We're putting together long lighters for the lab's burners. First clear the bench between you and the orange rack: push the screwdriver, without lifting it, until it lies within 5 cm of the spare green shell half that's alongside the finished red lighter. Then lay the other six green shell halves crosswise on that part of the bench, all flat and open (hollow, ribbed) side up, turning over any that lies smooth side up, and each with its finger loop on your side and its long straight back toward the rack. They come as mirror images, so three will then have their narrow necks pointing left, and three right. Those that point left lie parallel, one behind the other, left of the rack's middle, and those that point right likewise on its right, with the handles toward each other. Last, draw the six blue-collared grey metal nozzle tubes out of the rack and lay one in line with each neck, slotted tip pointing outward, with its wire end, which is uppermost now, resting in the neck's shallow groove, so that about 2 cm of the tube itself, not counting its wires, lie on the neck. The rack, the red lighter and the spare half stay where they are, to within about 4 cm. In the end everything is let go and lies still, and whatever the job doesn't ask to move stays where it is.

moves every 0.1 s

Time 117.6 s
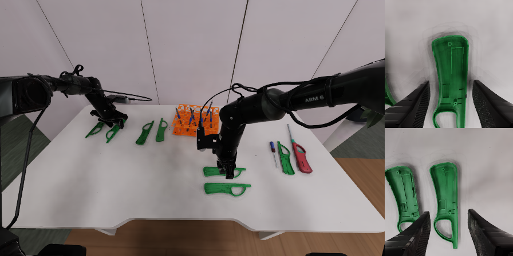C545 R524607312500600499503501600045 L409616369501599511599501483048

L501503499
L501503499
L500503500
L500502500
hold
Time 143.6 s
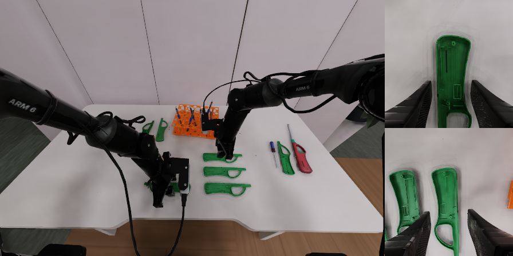C545 R524607327487599499503502600044 L483615297524597500499500400043

L496466510500491500500
L493462519500482500500
L488467531500471499500
L483472539500464499500
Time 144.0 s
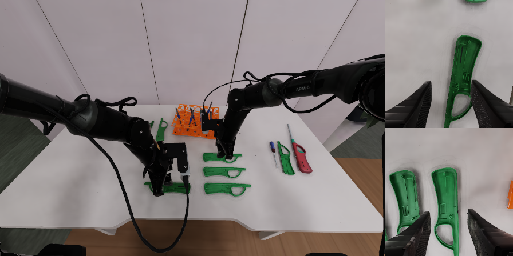C545 R524607327487599499503502600044 L480605303523597505519500402043

L481478544500461499500
L481480547500460499500
L481485551501459499500
L481489555501459499500
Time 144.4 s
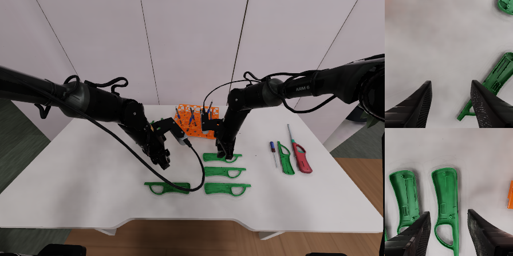C545 R524607327487599499503502600044 L474600318519597515560500420043

L480497560500459499505
L480502564500459499505
L479507569500459500500
L479510572500459500500
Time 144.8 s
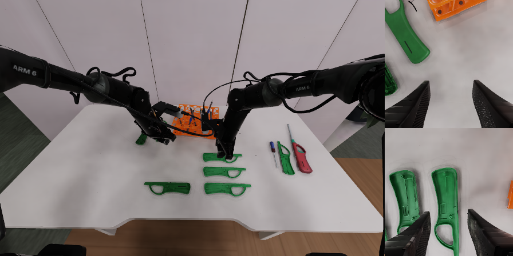C545 R524607327487599499503502600044 L469602339511597522590500456048

L479511570500461500500
L480511566500464500500
L483508551500472500500
L487505538500478500500
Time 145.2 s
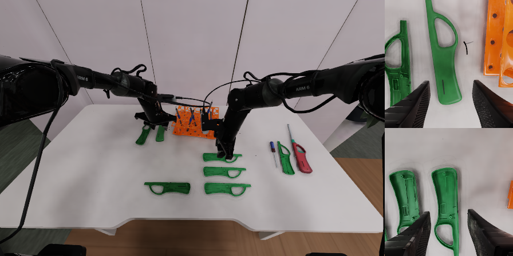C545 R524607327487599499503502600044 L464607357502597524599500489048

L492501521500487500500
L496497511501494500500
L497496505
L497495504
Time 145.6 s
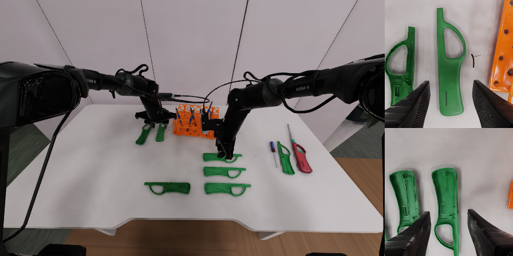C545 R524607327487599499503502600044 L463608361500597523600500499048

L497495504
L497495504
L498495504
L499496503
L500497502
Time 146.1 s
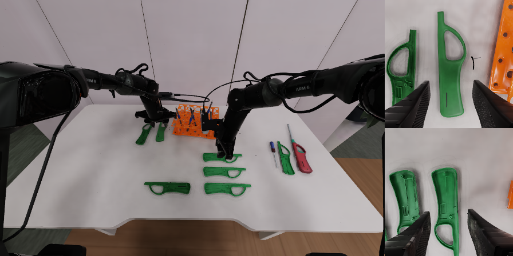C545 R524607327487599499503502600044 L463608362500597524600501499048

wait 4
L499509501
L498519502
L498524502
L499527500
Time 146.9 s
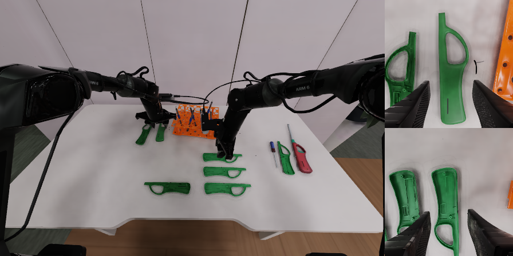C545 R524607327487599499503502600044 L462611363500597525600501500048

L499523498
L500518498
L500512498
L500509498
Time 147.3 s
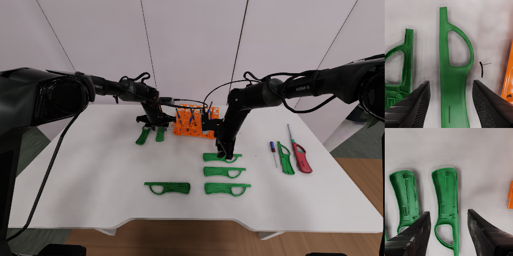C545 R524607327487599499503502600044 L462614363499597525600501500048

L500507498
L500507498
L500507497
L500506498
L500504498
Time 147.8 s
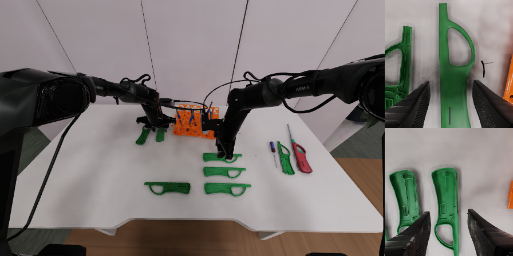C545 R524607327487599499503502600044 L462616363499597525600501500048

L500502499
L500501500500499500475
L500500500500499500475
L501500500500499500486
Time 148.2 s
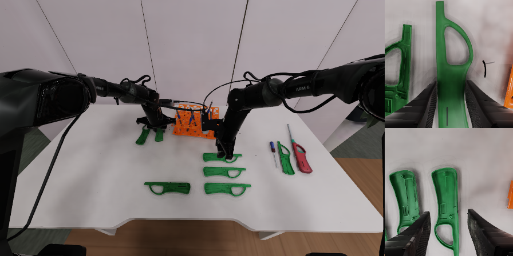C545 R524607327487599499503502600044 L461616363499597525600501501031

L501499500500500500492
L501499500500500500492
L501500500500500500492
L501490500
L501481500
L501473500
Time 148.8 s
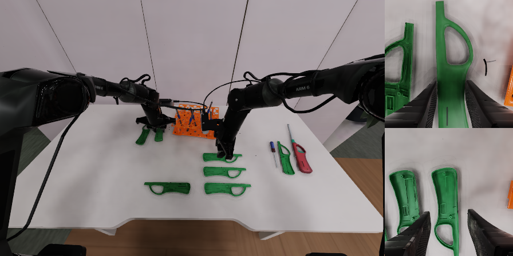C545 R524607327487599499503502600044 L461615362498597524600501501031

L501466501
L502472502
L502482502
L503490501
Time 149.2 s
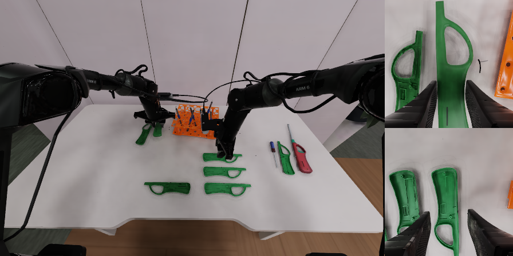C545 R524607327487599499503502600044 L461609363498597525600502501031

L503494500
L503494500
L503494500
L503494500
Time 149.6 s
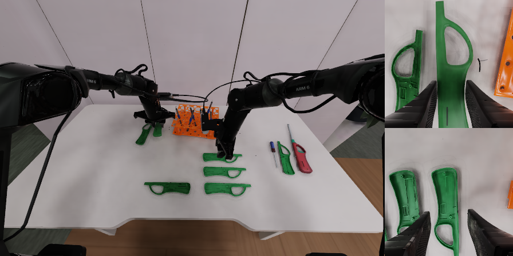C545 R524607327487599499503502600044 L461608363498597524600502501031

L502495501
L501497501
hold
hold
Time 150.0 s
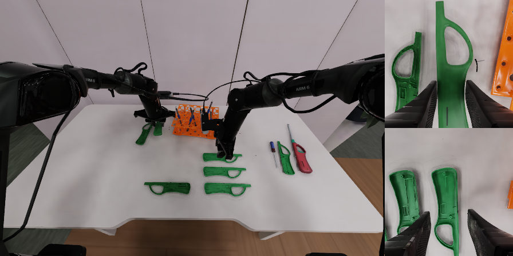C545 R524607327487599499503502600044 L461607363499597525600501501031

hold
R498494498498507503500 L505490492497497494490
R497489496496514505500 L510480485494493489490
R494480492493524508500 L517465474489488480490
R492474488490531510500 L520456466485484475490
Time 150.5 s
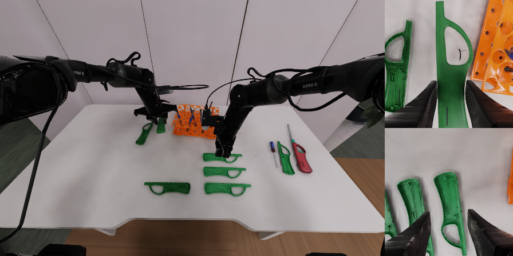C545 R522602326482598498518505598044 L467598358511598519599487510031

R491471487487535512500 L522453461483482472490
R490469486486536513500 L522452459482482471490
R489468486484536513505 L523454459482482470490
R488467486483536513505 L523455459481481470490
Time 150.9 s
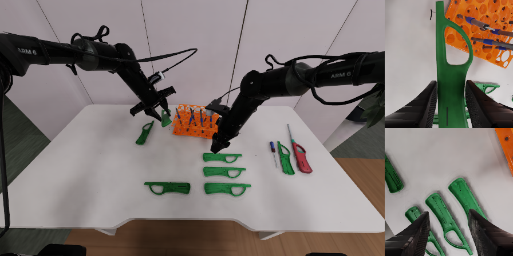C545 R518592322467594495552523582048 L475580346540591507585460533031

R488466486482535513500 L524456461481481470490
R488465487481534514500 L524457461481480470490
R487464487479533515500 L525459462481480470490
R487464487478532515500 L525460463481481470490
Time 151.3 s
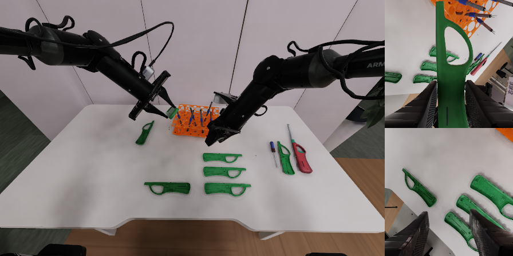C545 R514580318451587492573546551049 L483565333568574503558444559031

R487464486477530515500 L525461464481481470490
R487465487477529516500 L524462465482480470490
R487465488476529516500 L522464468482480471490
R487466489476529516500 L522465470483481472490
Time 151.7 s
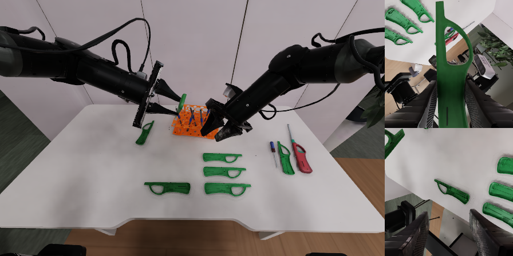C545 R511570314436577491575564517049 L490553321585552506529443577031

R488466490475528517500 L518473477486485477490
R489467491474527517500 L514480483489488483490
R490468493474526518500 L507491492493492490490
R491469495473525518500 L502499498496495496490
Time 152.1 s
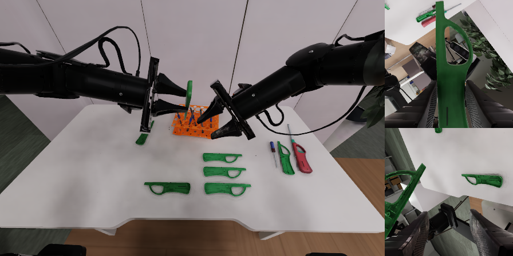C545 R507559310420560495559576471049 L496544314593533515505448585031

R492469498473524519500 L500503501497498499490
R494469500473524519500 L499505501
R496469502473523520500 L499505501
R498469504472522520500 L499505501
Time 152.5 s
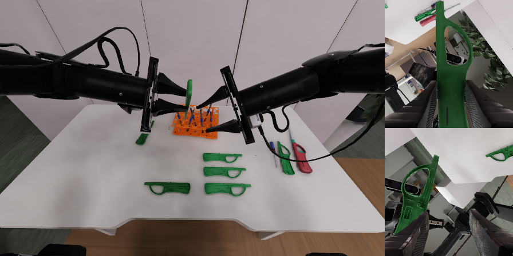C545 R505550309409542503531571437049 L496543314593532515504449586031

R501470506473521520500 L499505500
R503471507474520520500 L499504500
R503476506479516516500 L499504501
R503481506484512513500 L500502501
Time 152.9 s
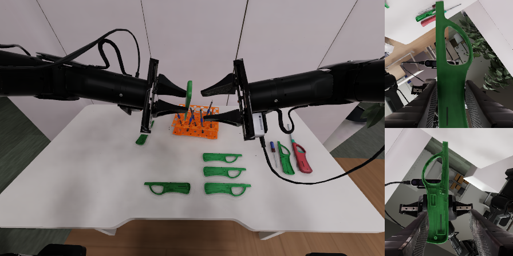C545 R505543310405528512506557418049 L496544314593533515504449586031

R503488505491507508500
R503494505495504505500
R502497504498502503500
R502498503498502502500
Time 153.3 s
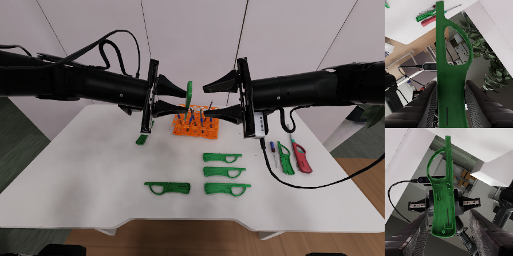C545 R506541311404524516499551414049 L496544314593533515504450587031

R501498502
R501498502
R501498502
R501498502
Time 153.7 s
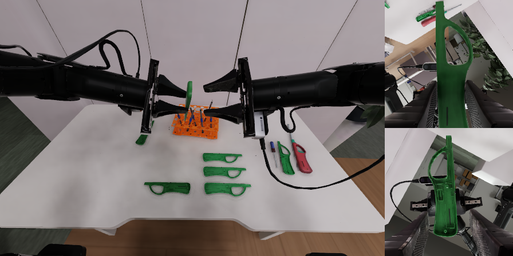C545 R506541311404523516497550413049 L496544314593533515504450587031

hold
hold
hold
R492496501
R486494502
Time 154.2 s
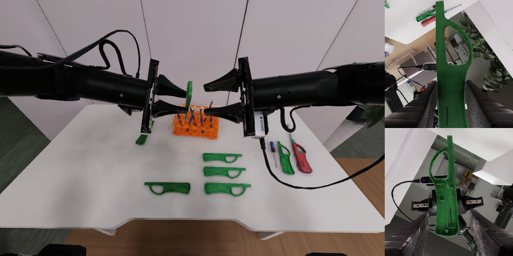C545 R505540312404522517496550413049 L496544314593533515504450587031

R483493503
R487496504
R488499504
R489502504
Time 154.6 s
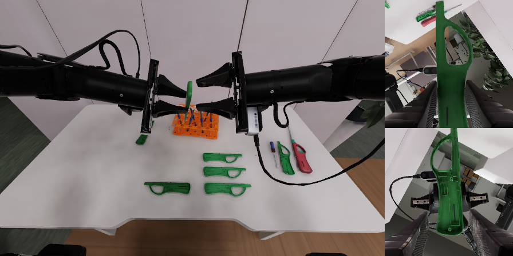C545 R501537312404522517496550413049 L496544314593533515504450587031

R488502503
R489502503
R491503503
R491503504
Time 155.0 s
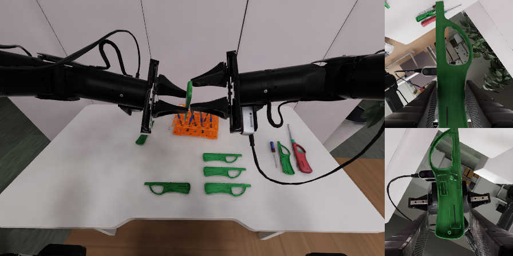C545 R499537312404522517496550414049 L496544314593533515504450587031

R490503504
R492502503
R495502503
R496503503
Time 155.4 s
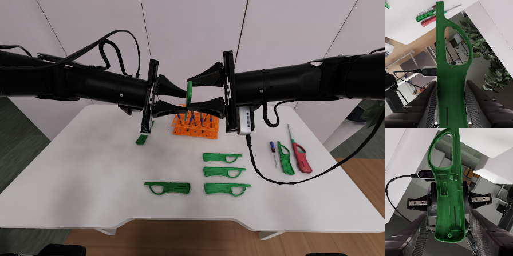C545 R497537312404522517496550413049 L496544314593533515504450587031

R497503503
R497503503
R497503503
R498503503
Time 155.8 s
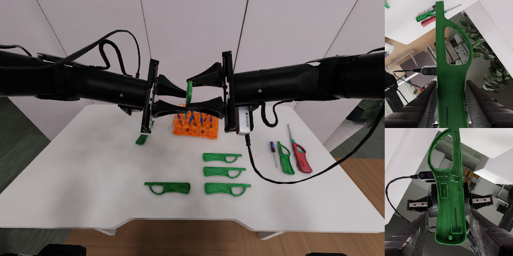C545 R497538312404522517496550413049 L496544314593533515504450587031

R499502502
hold
R499500500501500500477
R499500500501500500477
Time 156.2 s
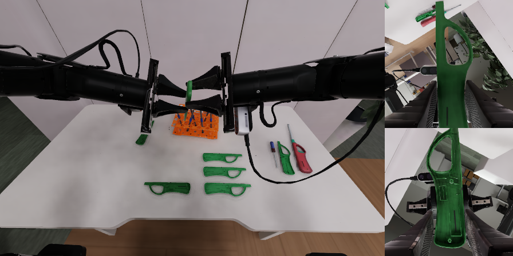C545 R497538312404523517496549413036 L496544315593533515503450587031

R500500500501500500489
R500499500501500500492
R500499501501500500492
R500499500500500500492
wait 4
L500501499500500500518
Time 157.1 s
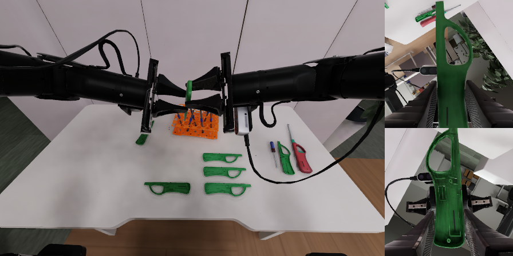C545 R497538312404523517496550413034 L496544315593533515503450587031

L500501499500500500518
L500501499501500500512
hold
hold
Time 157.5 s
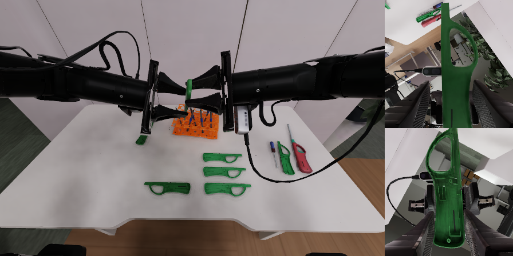C545 R497538313404522517496550414034 L496545314593533515504450586048

hold
hold
R512503500501500500490 L485497500
R523505500501499499490 L470495500
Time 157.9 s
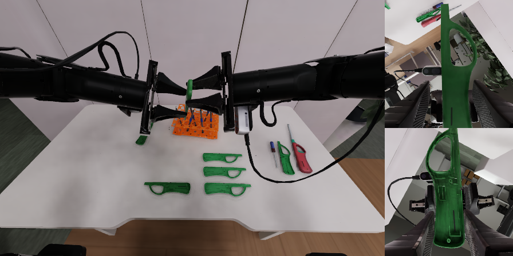C545 R498538313404522517496549413034 L494545315593533516503450587048

R520516498508495494490 L474495499
R512525496516490488490 L486497497
R501536494523485483490 L496499496
R495544494527481480490 L498499496
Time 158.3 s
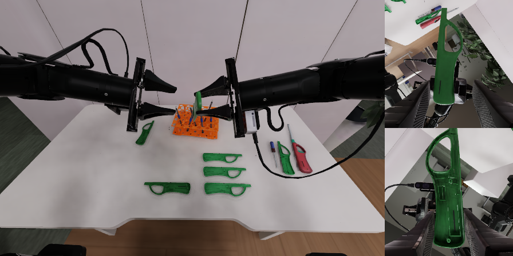C545 R501546313406532512511563423034 L489544315593532517502450586048

R492546496529479479490 L498499497
R492546497530478479490 L498499497
R493545498531477481490 L499499497
R494544498531476482490
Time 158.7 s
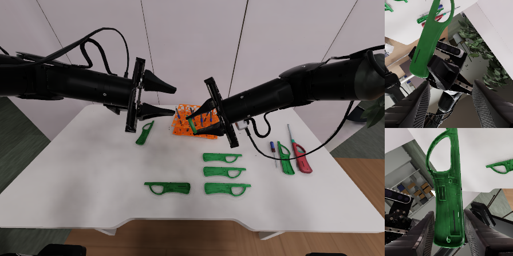C545 R498560311413550502543577452034 L489544314593532515503449586048

R495542499530475483490
R496541499530474483490
R497539500529472484490
R498539501529471485490
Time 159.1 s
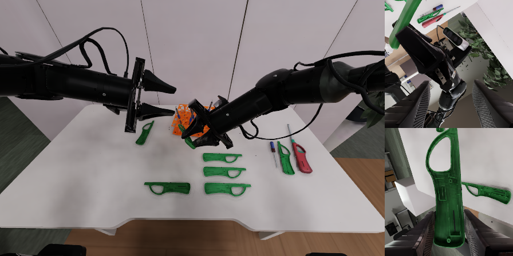C545 R496572310424565496565576492034 L489544314593532515503449586048

R498537502529470486490
R498536502529470487490
R498535503528469488490
R498534503527469488490
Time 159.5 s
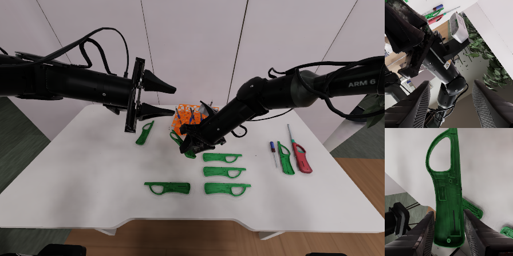C545 R495582310434575493570564531034 L489544314593532515503450586048

R498533504527468489490
R498531504526467489490
R497530506526466490490
R497529506525466490490
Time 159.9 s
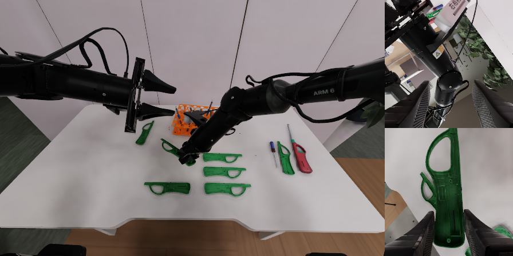C545 R493594310448585492555540573034 L489544314593532515503450586048

R496528506525466490490
R495527506524465491490
R494527506523465491490
R494528506522465492490
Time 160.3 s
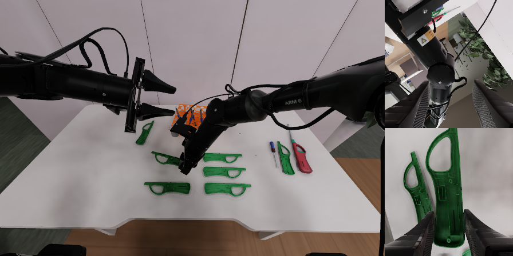C545 R491603310458591495524516596034 L489544314593532515503450586048

R496532506518473494490
R497536505513480496490
R499532505508489498490
R501527503505494498490
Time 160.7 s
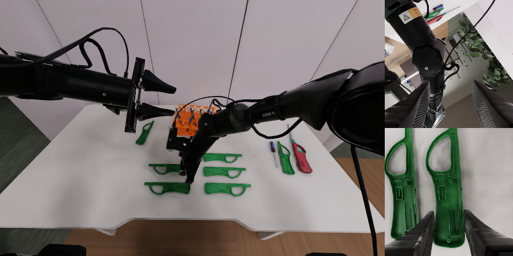C545 R490613311463593499504503600034 L489544314593532515503450586048

R501516501502497499490
R501508500
R501504500
R501502500
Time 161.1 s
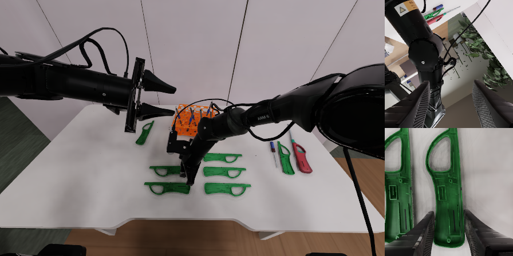C545 R490615312464593499502502600034 L489544314593532515503450586048

R501502500
R501502500
R501502500
R501502500
R501502500500500500514
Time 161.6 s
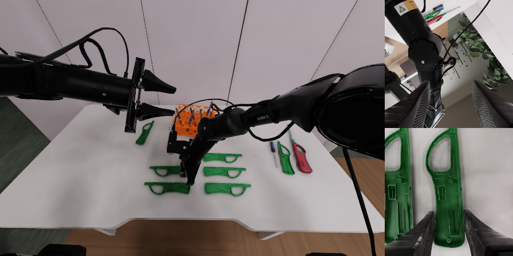C545 R490616312463593499502501600036 L489544314593532515503450586048

R501501500500501500513
R501501500500501500508
hold
hold
